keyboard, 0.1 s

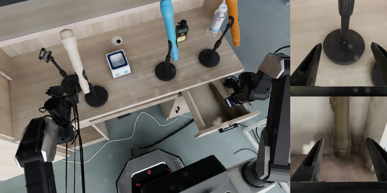R 439 909 356, 2 97 23, 92 -11 39, 63. L -359 786 367, -18 31 93, 98 1 19, 74. Camera 879, 0 92 39, 100 0 0

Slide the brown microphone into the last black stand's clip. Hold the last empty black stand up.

R> f14 w3
